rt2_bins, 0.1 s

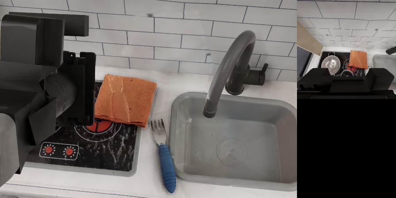R 366 -8 102, 71 3 -71, 4 -100 0, 40. Camera 74 -158 586, 55 5 -83, 10 -100 0

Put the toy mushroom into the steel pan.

0 131 136 128 128 128 128 255
